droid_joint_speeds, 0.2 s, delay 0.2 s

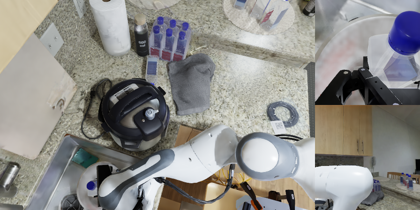R joints 42 94 61 -92 33 203 64, 742 -5 107, 69 31 -66, 42 -91 2, 59. Camera 485 -5 1014, 11 -44 -89, -96 -27 1

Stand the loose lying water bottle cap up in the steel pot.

[0.00, -0.02, -0.01, -0.02, -0.02, 0.00, 0.03, 0.78]
